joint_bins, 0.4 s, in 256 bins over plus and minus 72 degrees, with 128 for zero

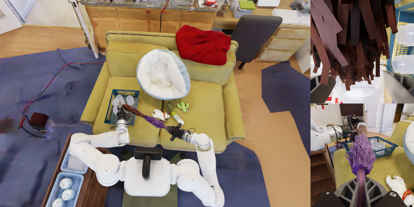R joints -117 -54 106 -124 21 21 60, 348 -97 218, 42 83 -36, 89 -45 1, 5. L joints 32 -34 22 -105 -32 49 74, 543 282 211, 98 20 1, 0 0 -100, 64. Camera -109 -45 1403, 49 3 -87, 6 -100 0

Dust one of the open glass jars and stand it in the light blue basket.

134 128 120 128 126 132 124 0 128 128 128 128 128 128 128 68
